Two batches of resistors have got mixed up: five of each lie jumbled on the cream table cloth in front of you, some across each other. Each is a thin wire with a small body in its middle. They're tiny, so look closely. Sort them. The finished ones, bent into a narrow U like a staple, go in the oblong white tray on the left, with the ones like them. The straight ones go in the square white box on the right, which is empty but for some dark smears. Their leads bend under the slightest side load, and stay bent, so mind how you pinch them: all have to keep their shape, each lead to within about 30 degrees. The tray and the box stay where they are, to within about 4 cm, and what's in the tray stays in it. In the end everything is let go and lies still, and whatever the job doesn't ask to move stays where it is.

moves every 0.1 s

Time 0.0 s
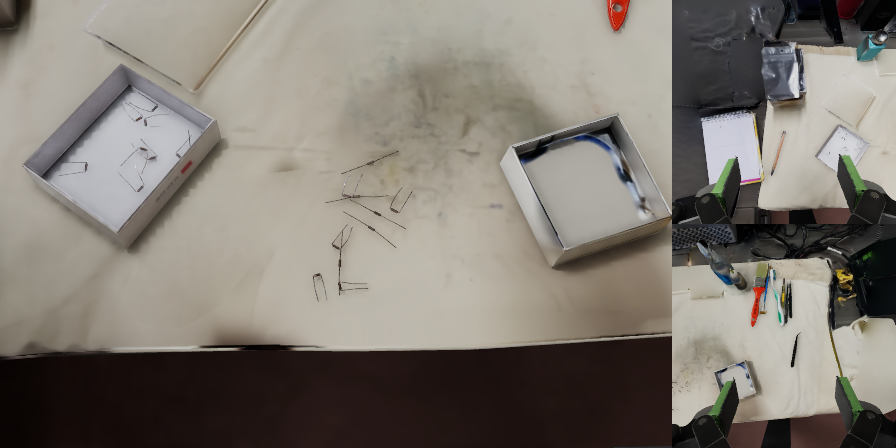C568 R590578341500589546600500500088e576534192 L409574341499586550600499504087e431534191

R496504501499498499460
R492507502498497498460
R485514504497494497460
R479519506495492496460
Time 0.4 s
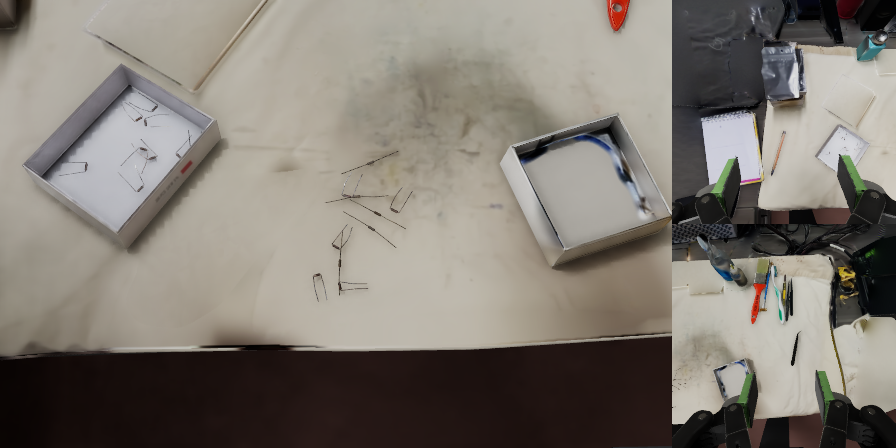C568 R588581340500590544600498502052e576533193 L409574341499586550600499504087e431534191

R472525509495490496460
R467529511495490496465
R474523510496492497477
R472525509497493498493
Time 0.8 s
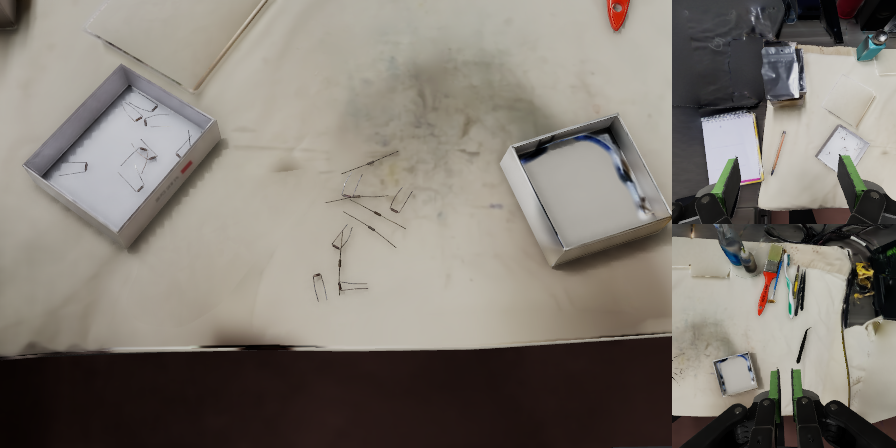C568 R580589342501592540599495511012e578529196 L409574341499586550600499504087e431534191

R470526509497493498500
R468526508497494498500
R464529507497494499500
R462531506497494500500
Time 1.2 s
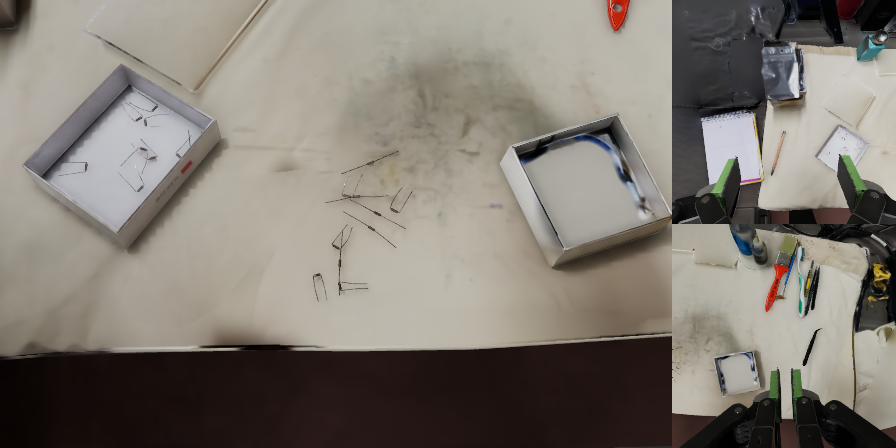C568 R573597344502593537598491518012e580525201 L409574341499586550600499504087e431534191

R462530505497495500500
R461532503496495501500
R460532501496495501500
R461531500496495501500
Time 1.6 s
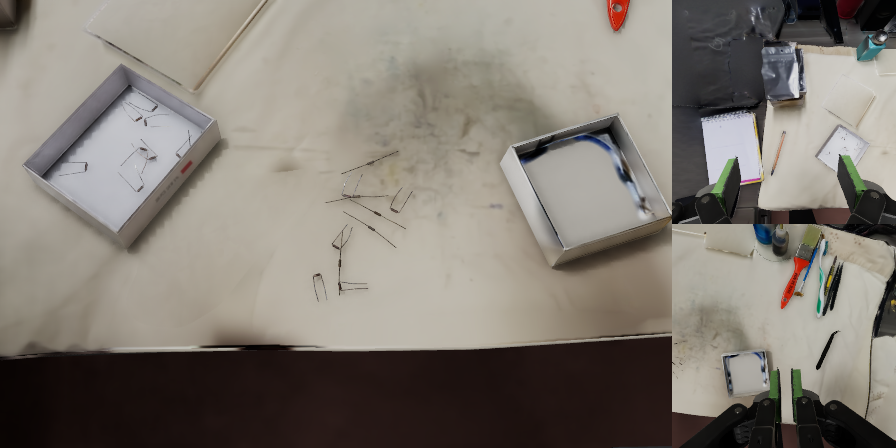C568 R563606344502594533596489525012e581520207 L409574341499586550600499504087e431534191

R461532498496495501500
R460533496496495501500
R462531495497495501500
R462532492496495501500
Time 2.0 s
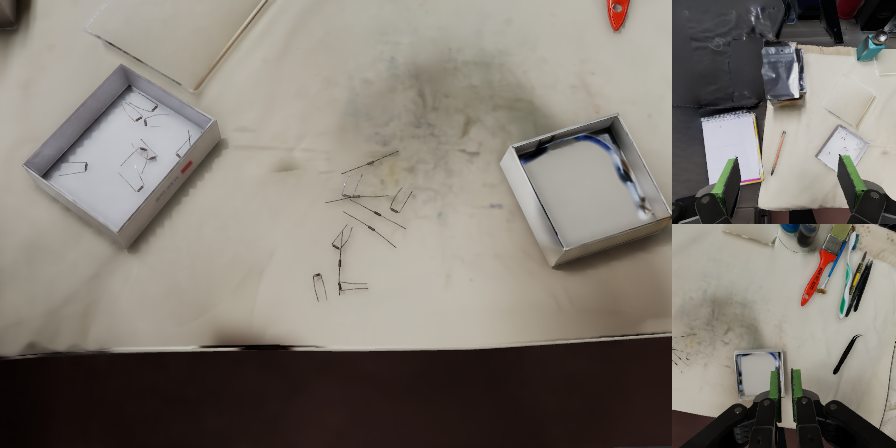C568 R553616342502595530594488532012e581516214 L409574341499586550600499504087e431534191

R462533489496495501500
R463531488496496501500
R463532485496495501500
R463532483496495501500
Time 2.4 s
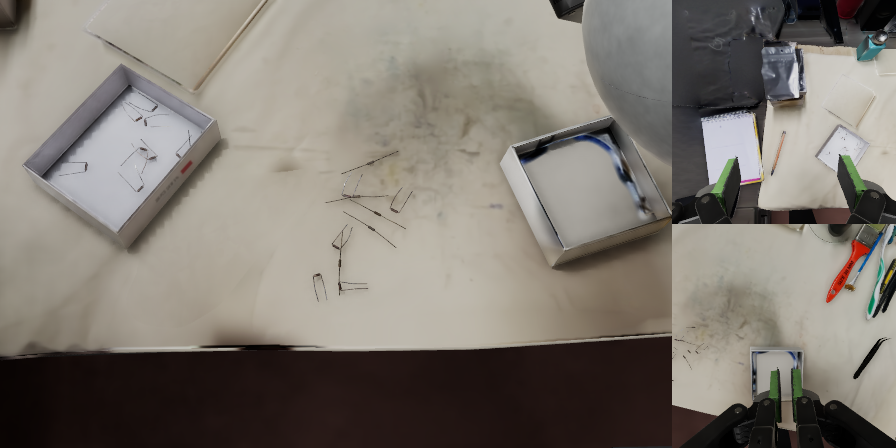C568 R544625339502596526592488538012e580513221 L409574341499586550600499504087e431534191

R465530482496495501500
R465531480496496501500
R465531478496496501500
R467530479496496501500
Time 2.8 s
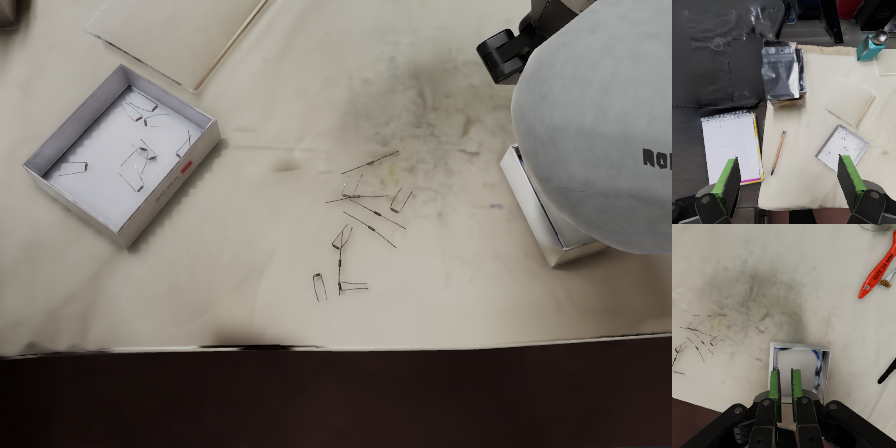C568 R535634333502597523589488545012e578510228 L409574341499586550600499504087e431534191

R467530477496495501500
R466531477495494501500
R473524481496496501500
R475523483495495501500
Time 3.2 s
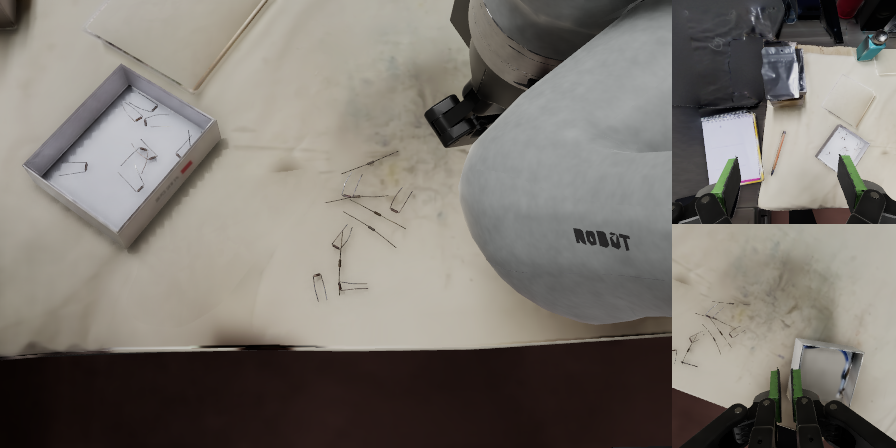C568 R528642327502598520585488551012e575508236 L409574341499586550600499504087e431534191

R476522484495494501500
R476521485494493501500
R476520487494492501500
R479518490493491501500
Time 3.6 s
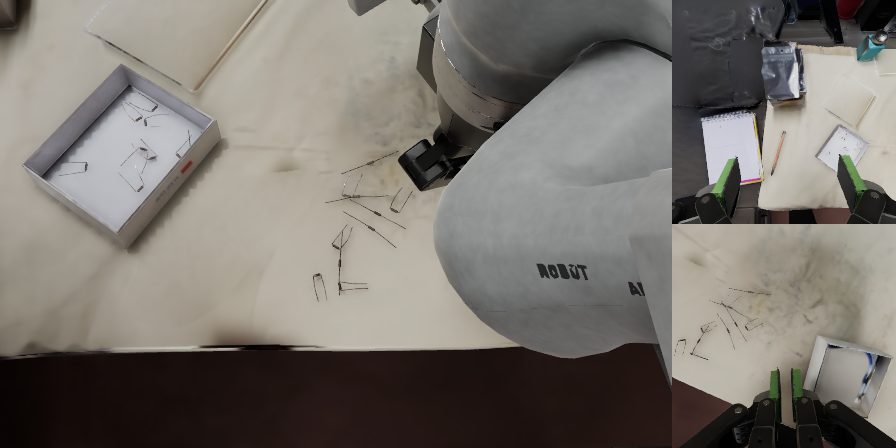C568 R523649322501599515581490558012e573507243 L409574341499586550600499504087e431534191

R481517493493490501500
R484515495493490501500
R486514496493490501500
R488513498493490501500
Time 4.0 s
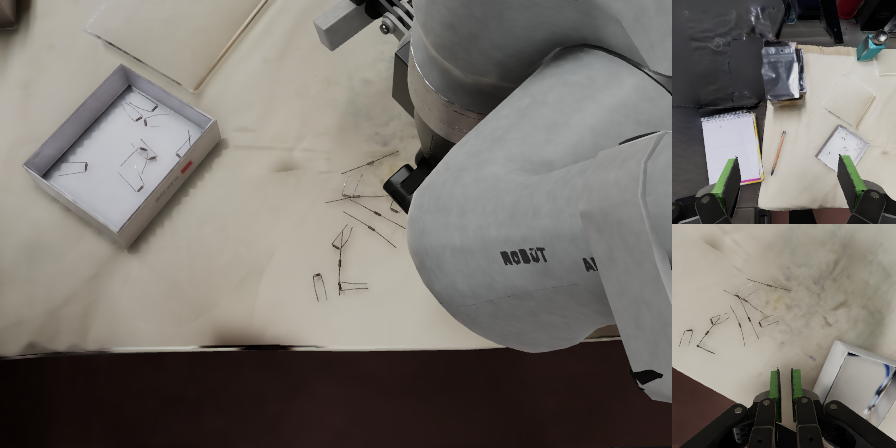C568 R520653320502600509575492566012e570506250 L409574341499586550600499504087e431534191

R489512499493490501500
R491511499493490502500
R492510499493490502500
R493509499494492502500
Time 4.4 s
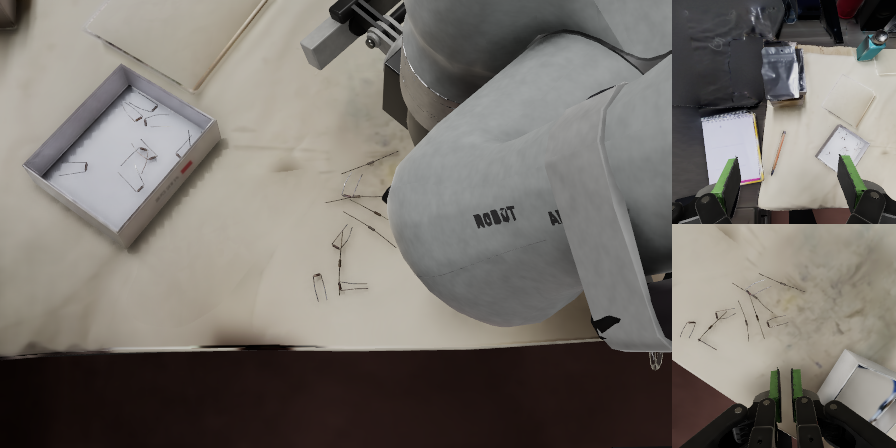C568 R519657319501600504568496574012e568506256 L409574341499586550600499504087e431534191

R493508500495493501500
R493507500496495501500
R494507500497497501500
R494506500498498502500
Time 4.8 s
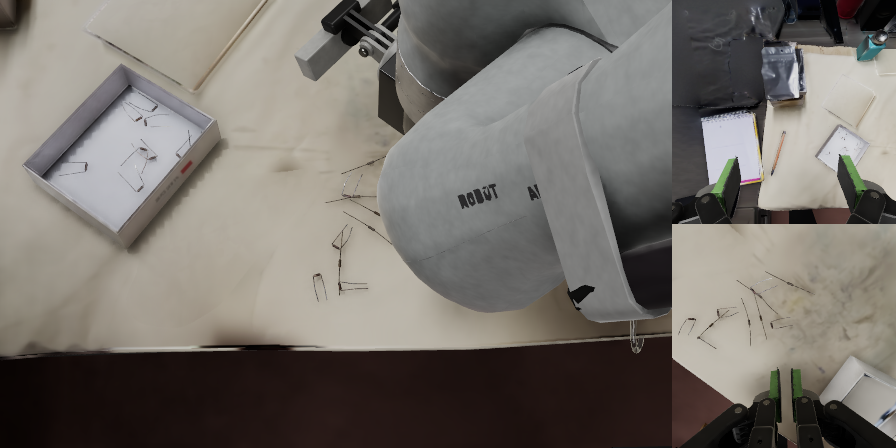C568 R519659319501600501564498577012e566507260 L409574341499586550600499504087e431534191

R495506501
R495504501
R496502501
R496501501
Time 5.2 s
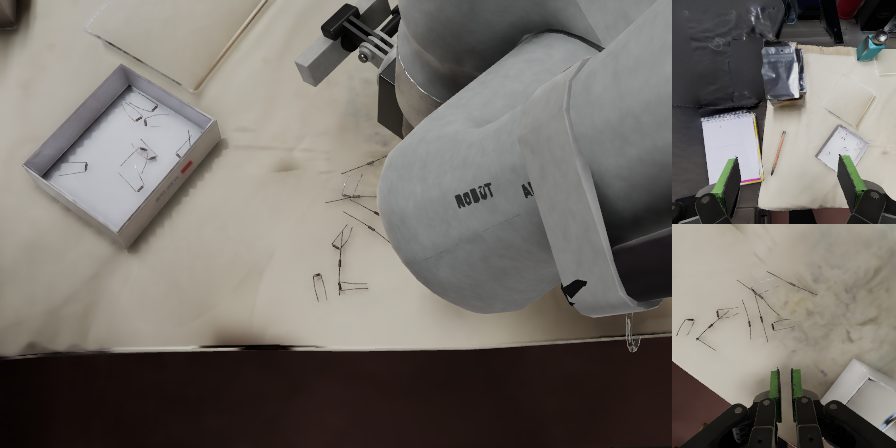C568 R519660319501600500564499577012e565507261 L409574341499586550600499504087e431534191

R496500501
R495500502
R496500501
R496500501
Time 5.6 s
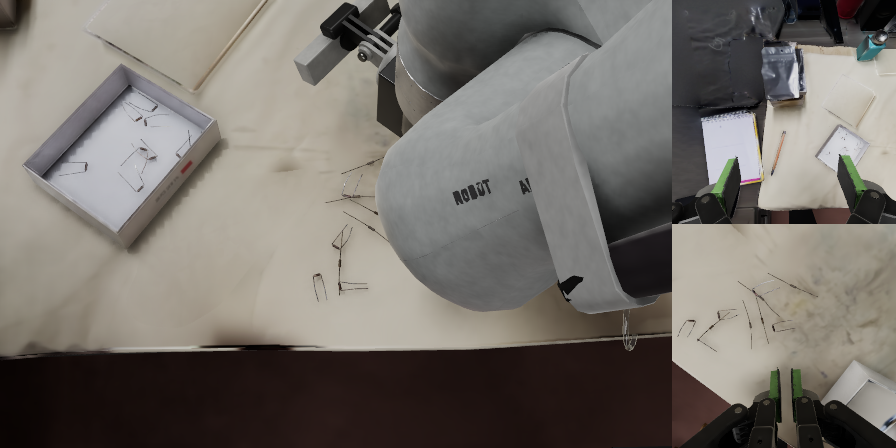C568 R518660319500600500564500577012e565507261 L409574341499586550600499504087e431534191

R497500501
R498500501
hold
hold
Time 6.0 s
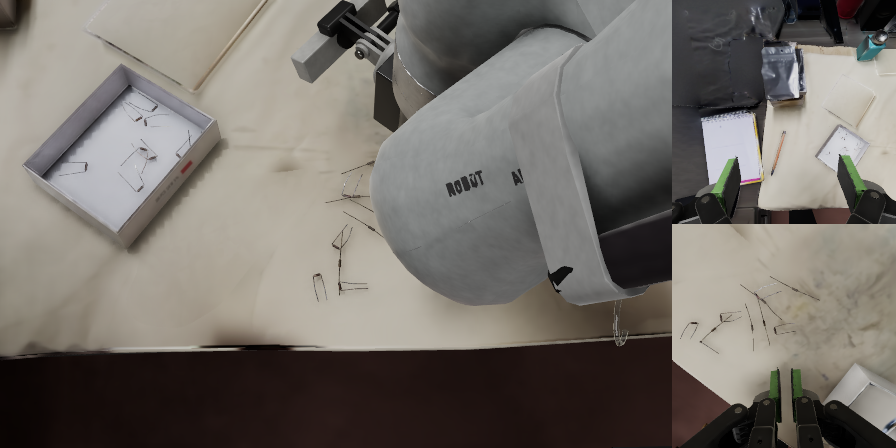C568 R518660319499600500564500577012e565507262 L409574341499586550600499504087e431534191

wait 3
R495501498
R490502497500501499500
R483505495500502499500
R477507493500504499500
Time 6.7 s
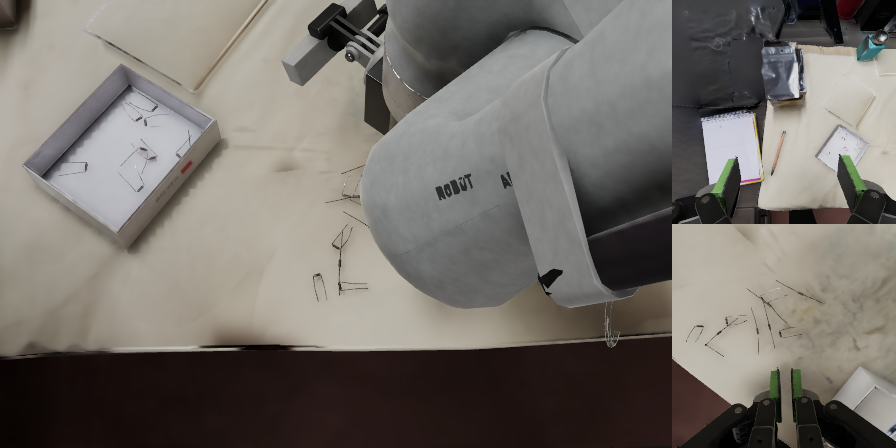C568 R515661319499600500564501577012e564507263 L409574341499586550600499504087e431534191

R476508492500504499500
R478509493500504499500
R483510496501504499500
R487511498501504499500
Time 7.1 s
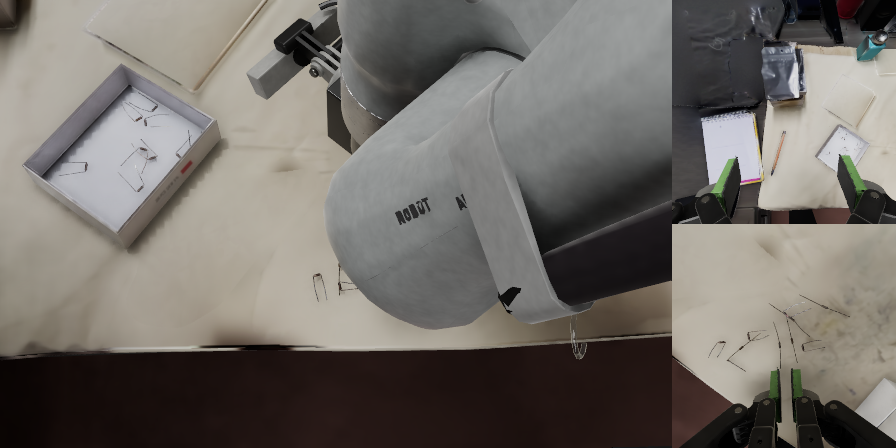C568 R509663316499600499566502575012e561508267 L409574341499586550600499504087e431534191

R491511499501504498500
R494511499501503498500
R495510499501503498500
R497509499501503499500
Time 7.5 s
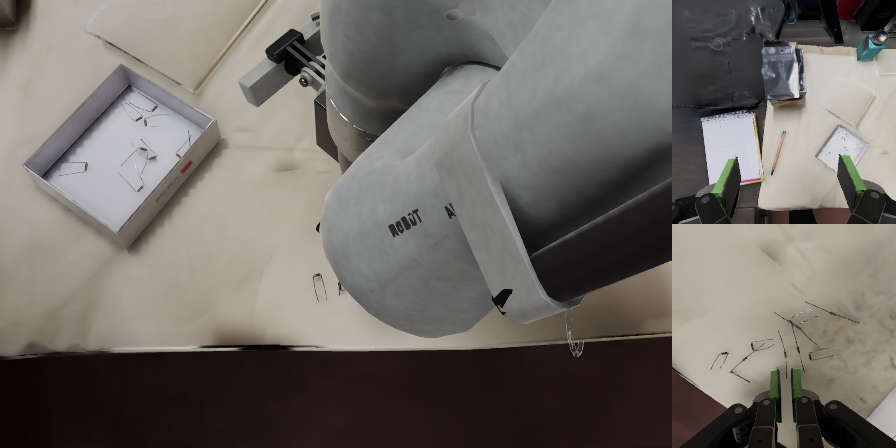C568 R507666316499600499568502573012e559510271 L409574341499586550600499504087e431534191

R498508500501503499500
R499506500501503499500
R500505501502504499500
R500504501502504499500
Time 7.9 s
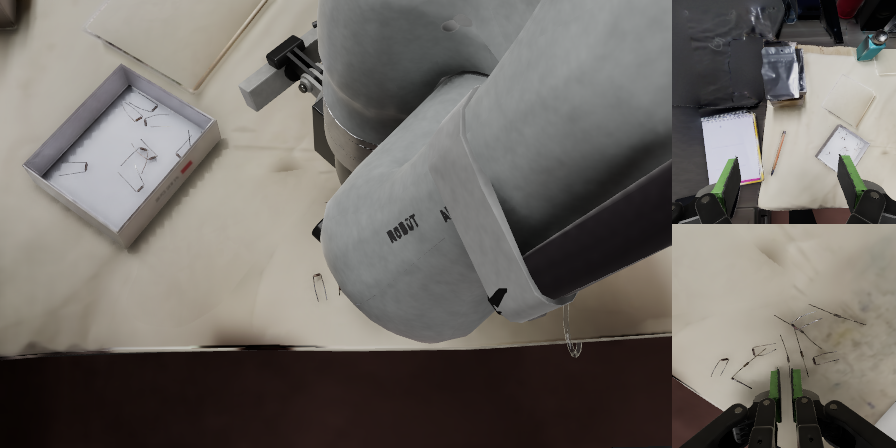C568 R507668316499600498570502571012e558511273 L409574341499586550600499504087e431534191

R501504501502504498500
R501504501501503498500
R501504501501503499500
R500503501501503499500
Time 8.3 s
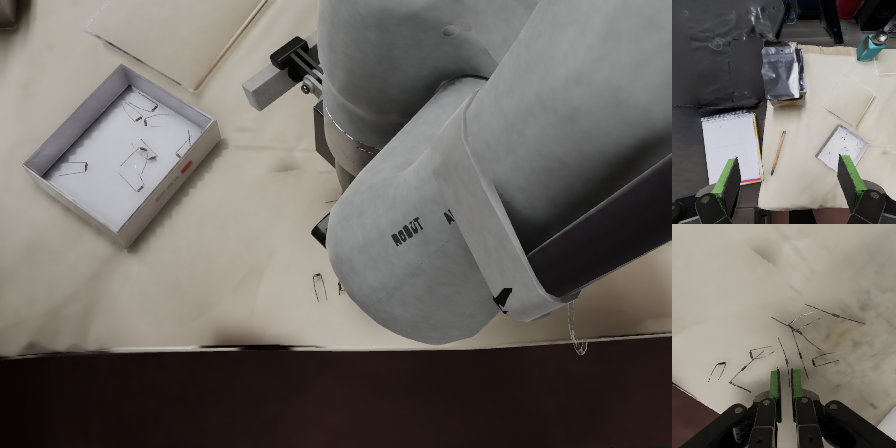C568 R507669316499600498572502569012e557511274 L409574341499586550600499504087e431534191

R500503501502504499500
R500503500502504499500
R500503500502503499500
R500502500501502499500
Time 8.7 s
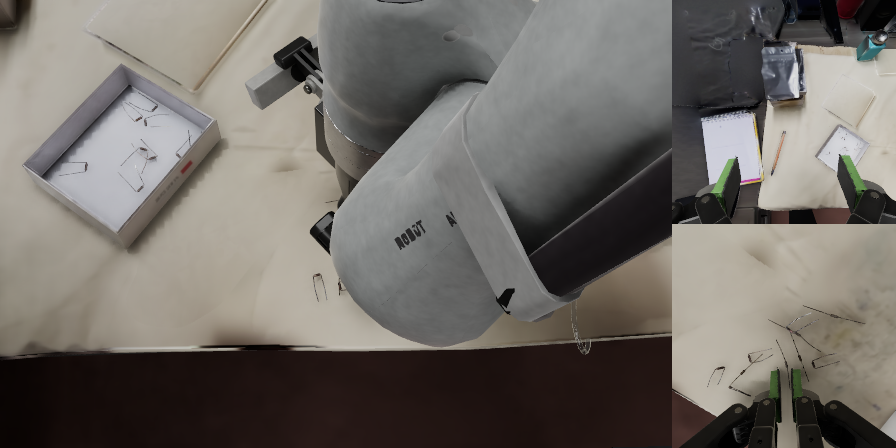C568 R507670316499600499574502567012e557511275 L409574341499586550600499504087e431534191

R501502500
R501502500
R500502501
R500502501
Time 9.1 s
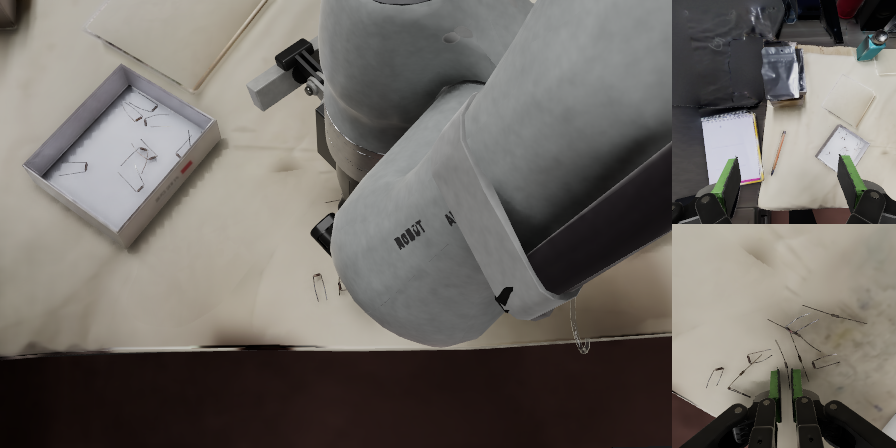C568 R507671316499600498575502567012e556512276 L409574341499586550600499504087e431534191

R500502501
R500503500
R500503500
R500503500
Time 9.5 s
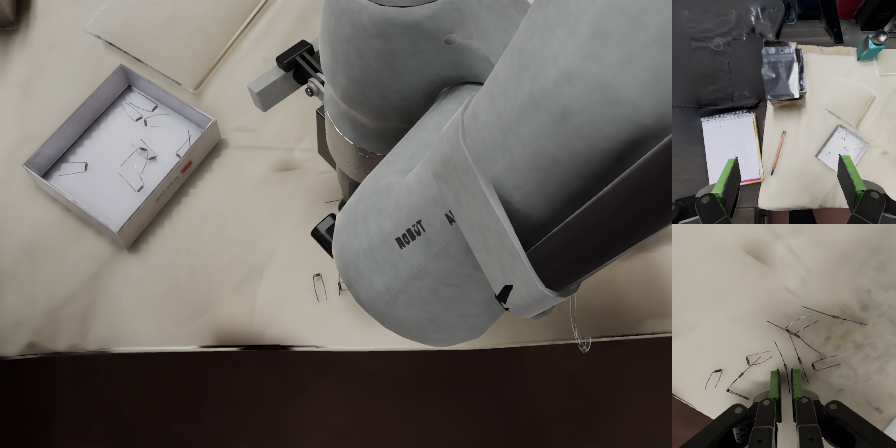C568 R507671316499600498575502566012e556512276 L409574341499586550600499504087e431534191

R500502500
R500502500
R500502500
R500503500
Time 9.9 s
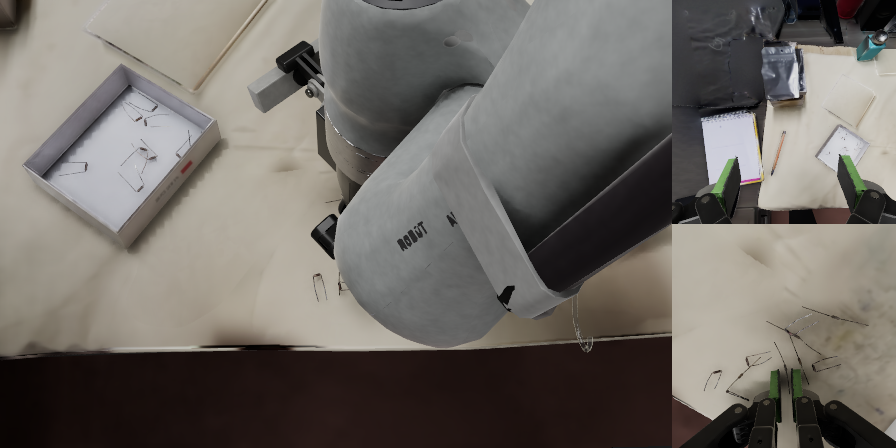C568 R507672316499600498575502566012e556512277 L409574341499586550600499504087e431534191

R500503500
R500503500
R500503500
R500503500
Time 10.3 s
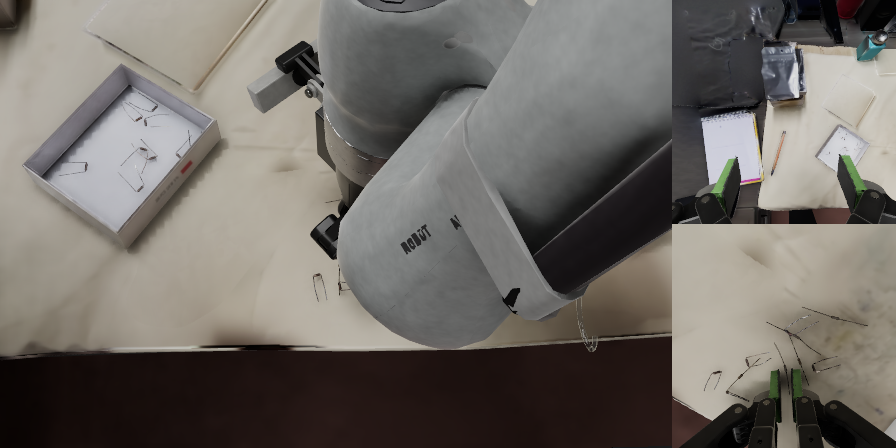C568 R507672316499600499575501566012e556512277 L409574341499586550600499504087e431534191

R500503499
R500503499
R500503499
R500503499
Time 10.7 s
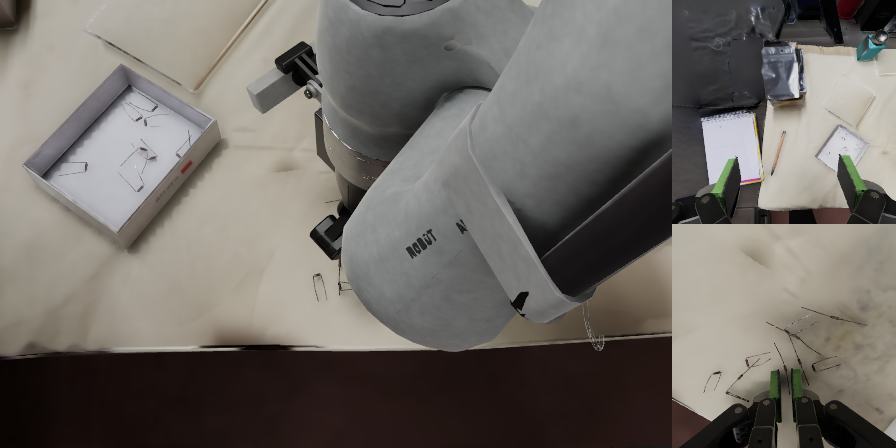C568 R507672316499600499575501566012e556512277 L409574341499586550600499504087e431534191

R500501500500501499488 L504504501500500494460
R500500500500501499488 L509508501500499488460
R500500500500500499488 L517515502498499482460
L525521503497499479460
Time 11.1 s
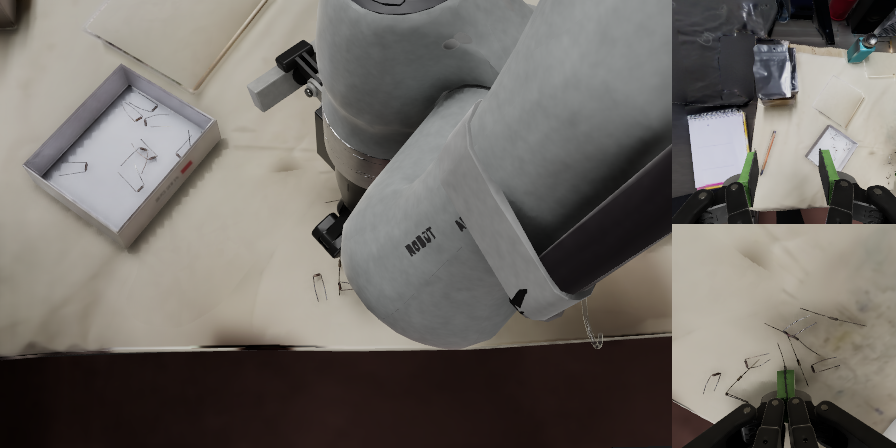C568 R507672316499600499575501566001e556512277 L410576341507586550599489505052e429533191

R500495499 L533527504495499479460
R500491498 L537531506493499480470
R500491498 L531525506495499485484
R502482498 L531526506494498487500
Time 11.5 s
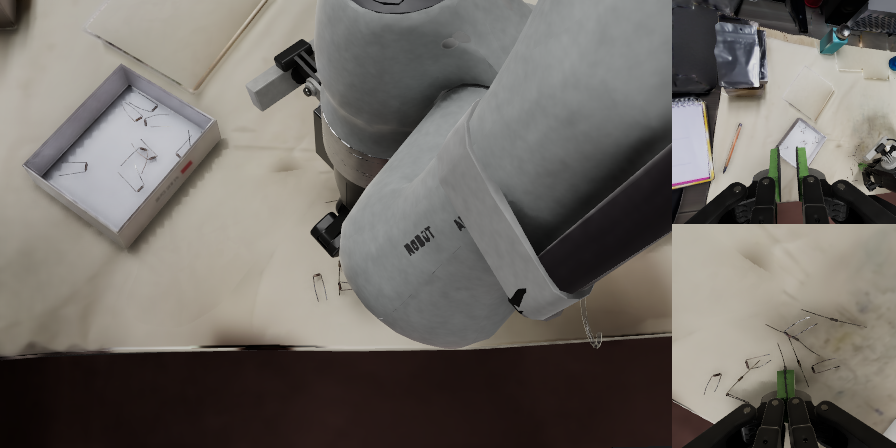C568 R507672316499600499575501566001e556512277 L419585341522587545596472506017e423530194

R505474498 L532528506494498487500
R507468499 L533529505494498487500
R519464502501497499500 L535531503493499488500
R531464503500495499500 L536533502492499488500
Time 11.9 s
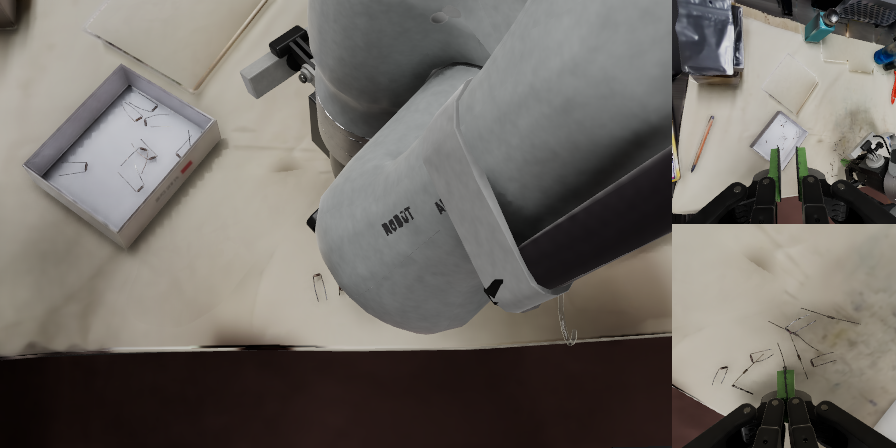C568 R507667317500600498575501566001e558510272 L429593342532587539592463508016e419526198

R540467503500494499500 L536532501491499489500
R550472502499493499500 L535532500491499490500
R556477502499491499500 L535532499490499491500
R559480501498490499500 L534532498490499492500
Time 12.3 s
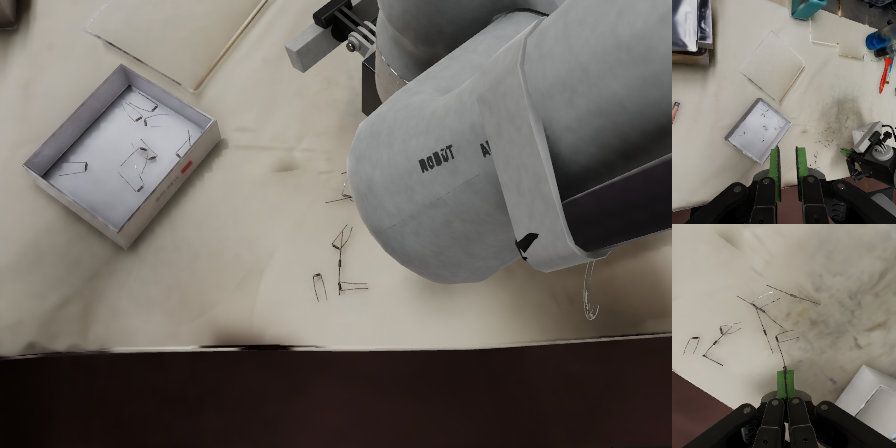C568 R518662320501600496569502572001e564508266 L439603341540587530589455511016e415522205

R546484499499493500500 L525523499493499494500
R543486498499492500500 L525524497493499495500
R542488497498491500500 L528525494492499495500e499486524
R544488497497490500500 L531528492491499495500e500486526
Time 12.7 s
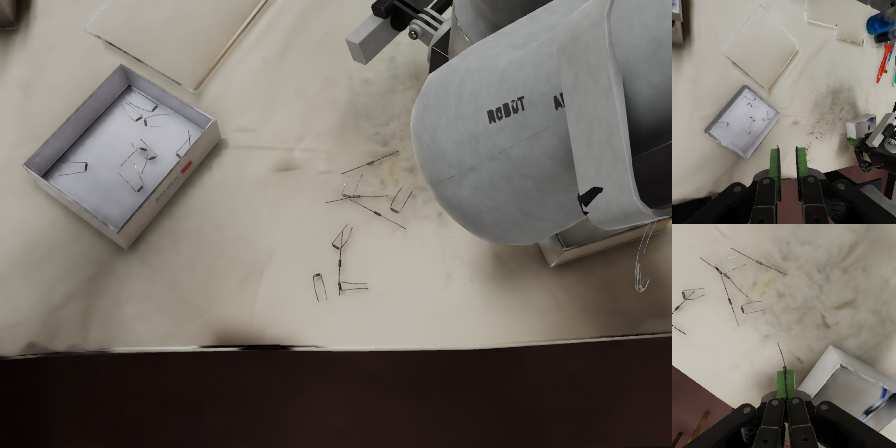C568 R529661322502600494563503578001e568507263 L447611340544587523587452514016e413518212

R543489498497489500500 L533532489490499497500
R540489498497489500500 L533534488490500499500
R536490497498489500500 L533533487490500500500
R532490497498488500500 L533533485490499501500
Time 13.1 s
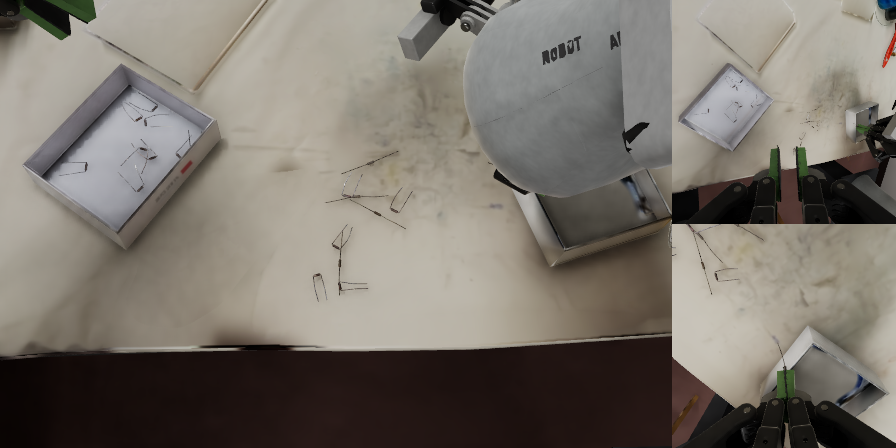C568 R539661324502600490555507583001e570507262 L456620336546588513586452518016e413514220

R530490496498487500500 L532533483490499502500
R528490496497487499500 L531532482491499503500
R526490496497487499500 L530532480492499504500
R523489497497487499500 L530532478492499505500
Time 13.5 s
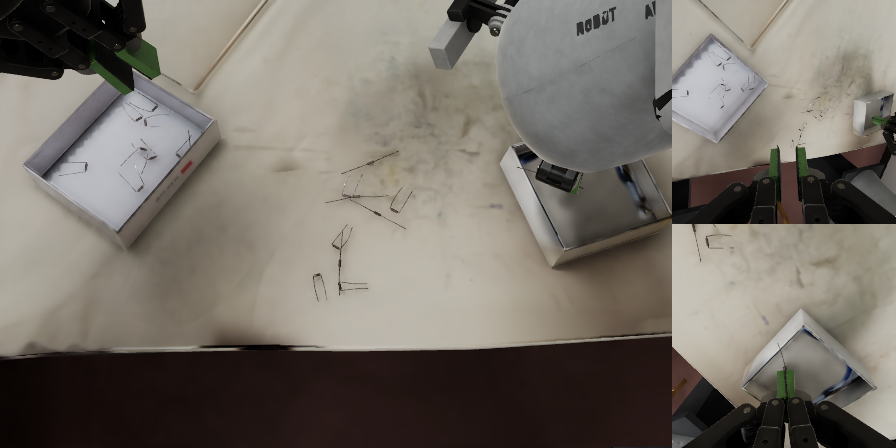C568 R545661324503599487545510588001e571507263 L465629330543590504588457521016e415510228

R521489498498487500500 L529531478493499505500
R519490499497487500500 L529532477493499507500
R519492499497486500500 L529533476494499508500
R516492499497488500500 L524528480495499507500
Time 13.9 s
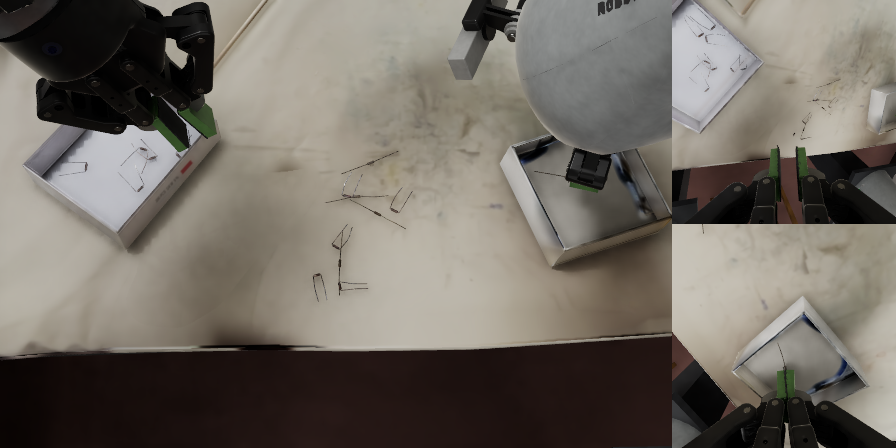C568 R548661324504599485535513593001e572507263 L473638323537593497591465523016e418508235

R515496500496486500500 L523527481496498508500
R513499500495485500500 L521526481497498510500e524496519
R512502500494483500500 L520524483499497511500e526497516
R510505500493483500500 L520523485501497512500
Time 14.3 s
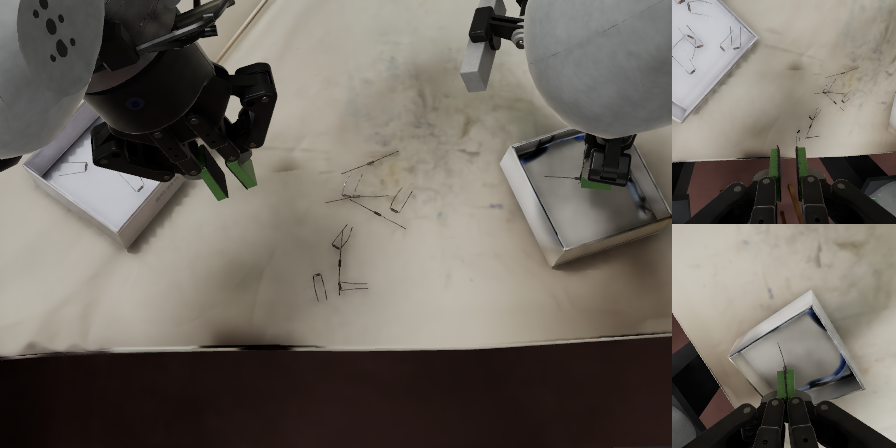C568 R550661324505598482522517596001e572507265 L480646317527596494594475524016e424507241

R509506500493484500500 L515520491503497512500
R508507500494486500500 L510519494504497513500
R507506500496490500500 L505517498505497514500
R506506500497493500500 L503516500506496514500
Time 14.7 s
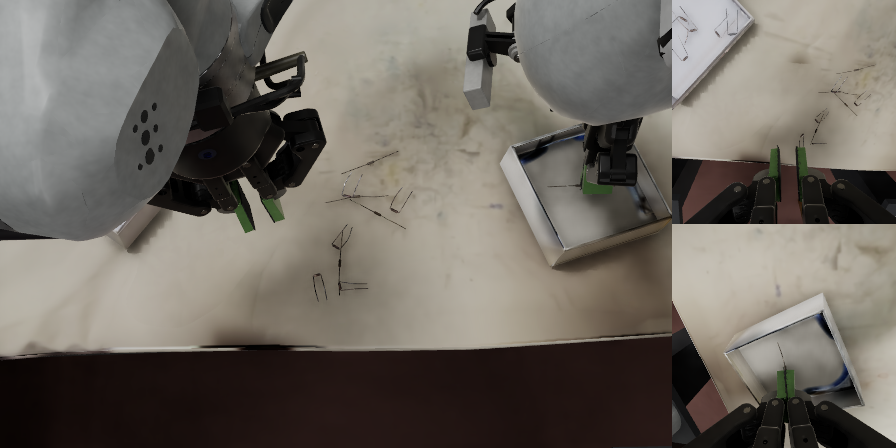C568 R551664324506597478511521597001e570508269 L483651313514599498596487525016e430507244

R506502500498496499500 L502514502507496514500
R505500500499497499500 L502513503507496513500
R505498501 L502511504503496509500
R505497500 L502511504499496505500
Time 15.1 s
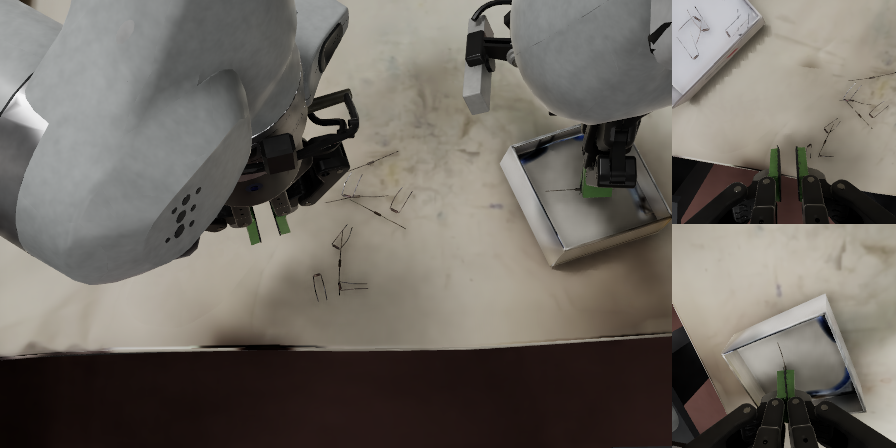C568 R551665324507597477510523597001e570508271 L484655313501600503596498528016e435507246

R505497500 L501510505497497502500
R505497500 L500510504496497501500
R504497500 L500510504497498501500
R504497500 L501509504
